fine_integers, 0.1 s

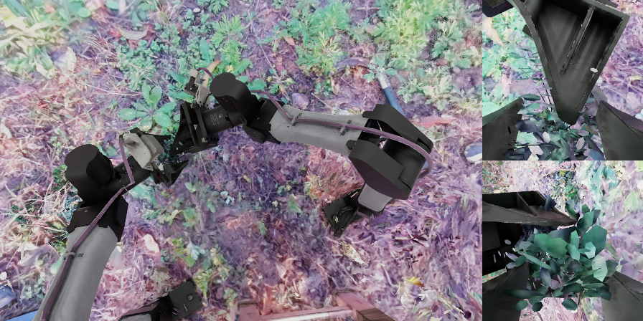R 335 62 325, 21 93 -30, 6 -32 -95, 67. L 339 70 326, 22 -93 -30, -97 -23 0, 74. Camera 145 -12 940, 16 -7 -99, -46 -89 -1
33525,6189,32520,-18824,846,-2372,6745,33913,6975,32649,16275,-12828,11917,7366

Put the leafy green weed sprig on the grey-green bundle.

33360,6084,32290,-18876,889,-2300,2764,33656,6942,32404,16263,-12797,11751,3229
